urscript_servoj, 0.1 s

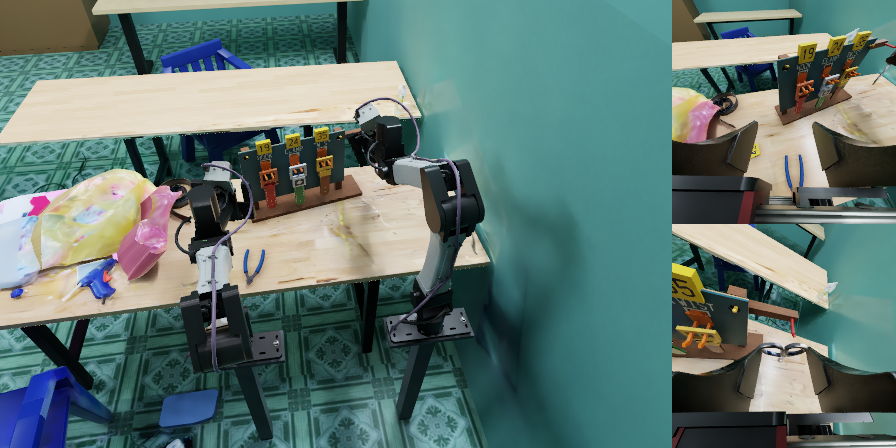R joints 9 90 57 20 2 -20, 482 -171 222, 97 12 -23, 19 -92 34, 71. L joints 8 46 23 18 20 2, 320 217 220, 97 -22 -9, -22 -98 0, 87. Camera -539 74 974, 69 -10 -72, -14 -99 0
servoj([0.1617, 1.5642, 0.9916, 0.3411, 0.0384, -0.3488]) # right
rq_move(47) # right
servoj([0.1413, 0.8096, 0.4031, 0.3076, 0.3572, 0.0345]) # left
rq_move(1) # left

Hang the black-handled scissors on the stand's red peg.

servoj([0.1676, 1.5987, 1.0246, 0.3341, 0.0504, -0.3508]) # right
rq_move(83) # right
rq_move(0) # left
